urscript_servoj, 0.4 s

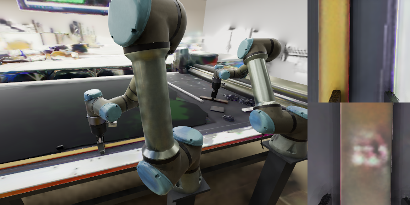R joints 72 -49 82 -124 -90 -56, 712 -393 9, 0 0 -100, -63 78 0, 75. L joints 121 -80 133 -145 -90 -59, 282 630 13, 1 0 -100, -100 -2 -1, 49. Camera -398 555 553, 88 -27 -40, -29 -96 0
servoj([1.2636, -0.8514, 1.4393, -2.1696, -1.5748, -0.9727]) # right
rq_move(35) # right
servoj([2.1127, -1.3911, 2.3292, -2.5316, -1.5788, -1.0365]) # left
rq_move(111) # left

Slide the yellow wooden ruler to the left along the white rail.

servoj([1.2636, -0.8514, 1.4393, -2.1705, -1.5748, -0.9727]) # right
rq_move(122) # right
servoj([2.0981, -1.3894, 2.3021, -2.5033, -1.5766, -1.0494]) # left
rq_move(113) # left
